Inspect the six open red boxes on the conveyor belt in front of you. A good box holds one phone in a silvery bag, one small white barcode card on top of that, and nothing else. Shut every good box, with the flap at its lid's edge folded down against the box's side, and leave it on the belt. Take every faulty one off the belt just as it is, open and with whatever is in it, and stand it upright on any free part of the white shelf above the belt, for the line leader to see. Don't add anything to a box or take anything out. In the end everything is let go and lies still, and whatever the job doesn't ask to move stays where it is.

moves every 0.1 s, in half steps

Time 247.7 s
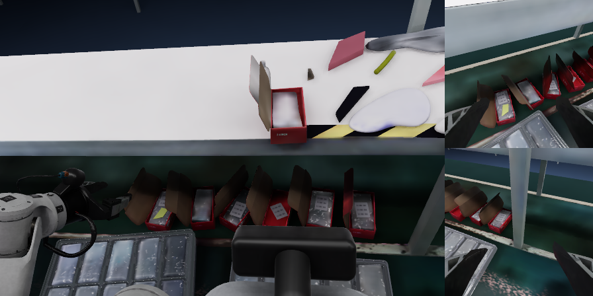C546 R612669333480559578597501524082e583671229 L416668383541559570586500450083e393652261

R489512514497502499460
R480524531493504499460
R458542555487506497460e517494507
R448556574485508497460e531494516
R426568580480506497463
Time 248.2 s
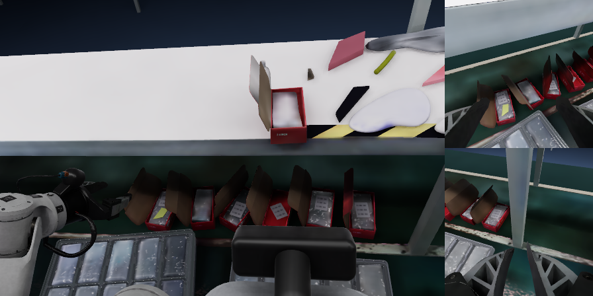C546 R606678346487565575599500516012e587669231 L416668383541559570586500450083e393652261

R420570585481506498480
R407594583474512497500e623400539
R388614588472518498500e617440589
R365626584472522498500e598480623
R352634580474524497500e586502656
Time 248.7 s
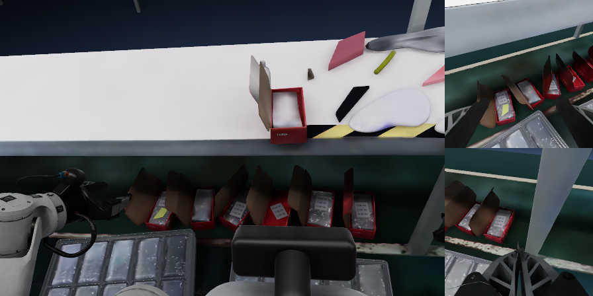C546 R591688364493569572600502509000e602660239 L416668383541559570586500450083e393652261

R337638567476528497500e564526674
R328640554477530494500e523564681
R323638540478532493500e469602673
R318630534483530493500e419624658
R313610534490524494500e385624637
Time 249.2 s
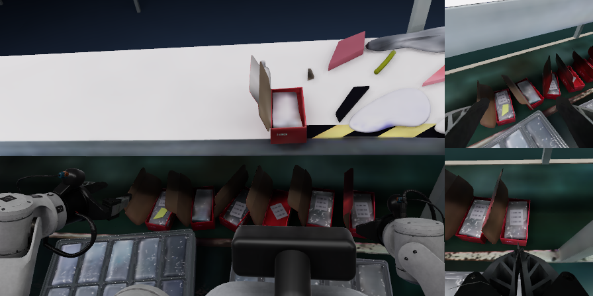C546 R564711376509574566599501486000e600674264 L416668383541559570586500450083e393652261

R320586538496518497500e367608610
R369552529501508502500e398564563
R431532519500506500500
R475516508
R490504503
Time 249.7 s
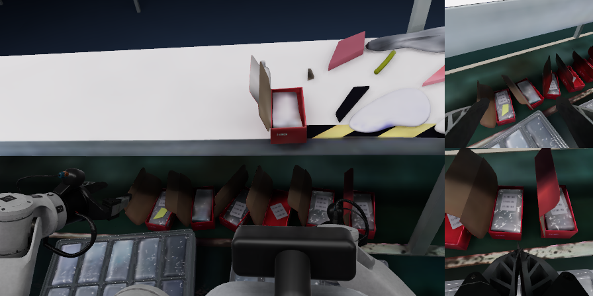C546 R541721381514575565598500478000e581688279 L416668383541559570586500450083e393652261

hold
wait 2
R503510519
R507520537502502499500
R513534561
R513544579500504500500
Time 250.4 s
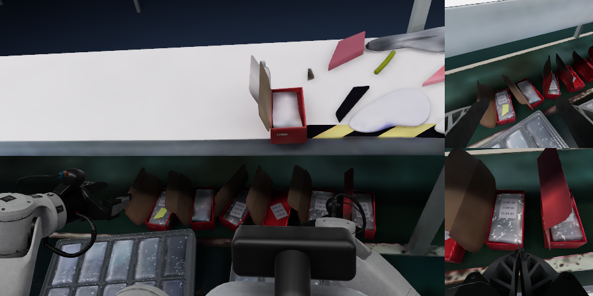C546 R543727390515574565597500477000e580688283 L416668383541559570586500450083e393652261

R527542576e474502542
R535538565500504500500e482500531
R559526533
R573510508
R578506499499502498540
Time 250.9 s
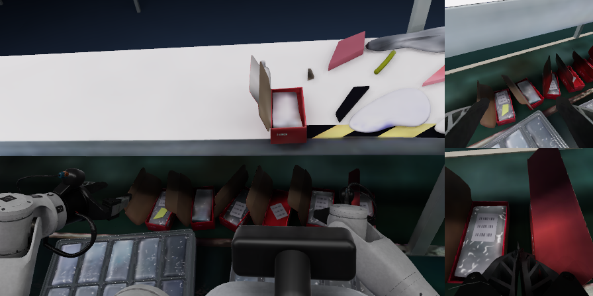C546 R555733400517574565597500475006e581687288 L416668383541559570586500450083e393652261

R568508497500502500540
R559512506500500500540
R555518510499500498540
R548516518500502500539e508494503
R545514522500502500524e504496507
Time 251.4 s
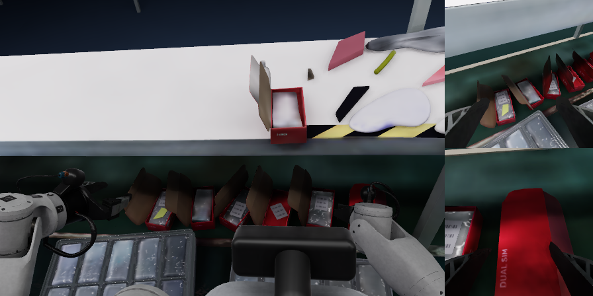C546 R568737403516574565597500475077e587684287 L416668383541559570586500450083e393652261

R530512528500502500508
R518508531
R506516521
R502526508
R501534502
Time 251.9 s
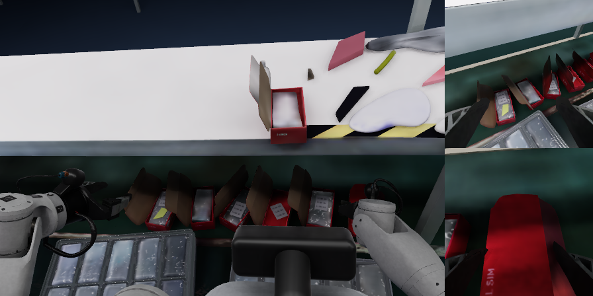C546 R572741408517574565597500474082e586684290 L416668383541559570586500450083e393652261

R499534503
R499534503
R498532501
R498520501500498500486
R500506500500498500486
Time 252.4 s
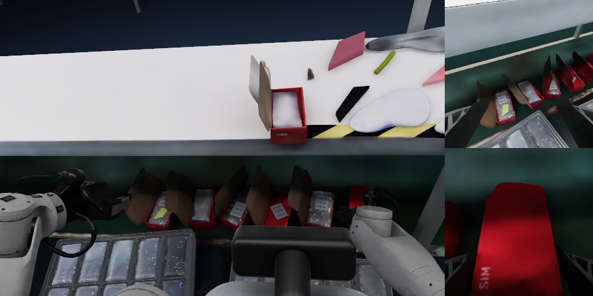C546 R571748408517574565597500475074e585684291 L416668383541559570586500450083e393652261

R500500500500500500492
R504500500
hold
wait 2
R502500499499500498507
hold
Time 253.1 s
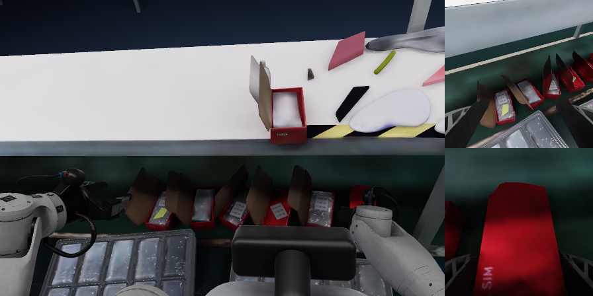C546 R571748408517574565597500475071e585684291 L416668383541559570586500450083e393652261

hold
hold
hold
R500500500500500500514
R500500500500500500512
R498500501500500500508
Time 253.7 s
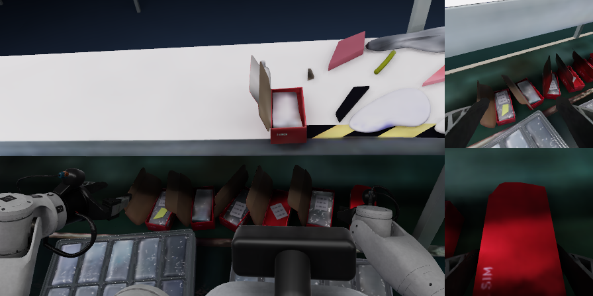C546 R572748408517574565597499475081e585684291 L416668383541559570586500450083e393652261

hold
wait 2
R496480493
R495460485
R486442478
R479434472
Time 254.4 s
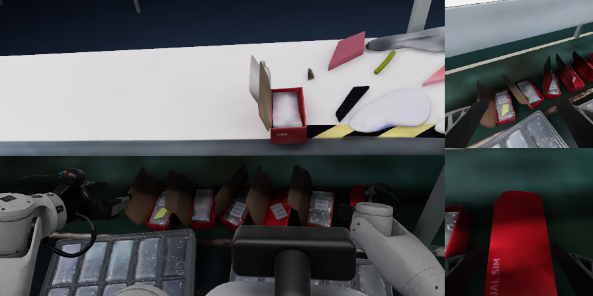C546 R570739405518574565597499475082e585685288 L416668383541559570586500450083e393652261

R443438464
R414448458
R384456453500500504460e437534478
R378456450500500504460e426534482
R375460456500498504460
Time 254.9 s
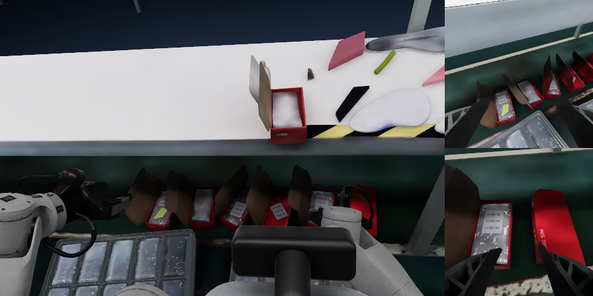C546 R547726394518574565596499473043e573690284 L416668383541559570586500450083e393652261

R373464461501498502460
R368472475501500502464
R363480482499500503480e385514507
R373490497e383506508
R377502502
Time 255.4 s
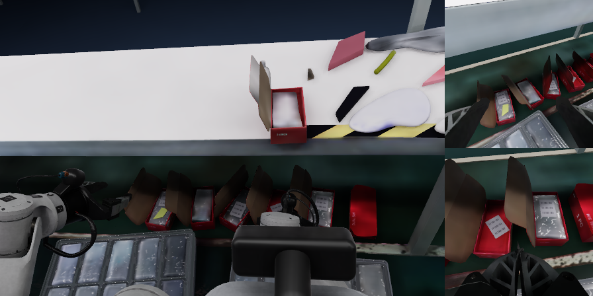C546 R514720390518574565596500473000e549694286 L416668383541559570586500450083e393652261

R411508505
R458502506e468494507 Le500500500
R473502505e476496506
R480504501
R491502500
